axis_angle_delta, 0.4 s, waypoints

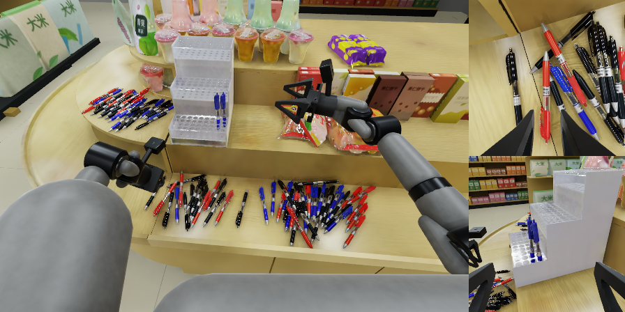R 624 -74 323, 38 93 0, 93 -38 -1, 89. L 494 289 106, 44 -18 -88, -37 -93 1, 24. Base. Camera 65 59 661, 70 0 -72, 0 -100 0

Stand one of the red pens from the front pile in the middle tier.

right position: 0.0 0.0 0.0
left position: -0.1 1.1 -4.2; rotation: 0.56 0.83 -0.09 2.4; gripper: 2.4
base: 0.0 0.0 0.0
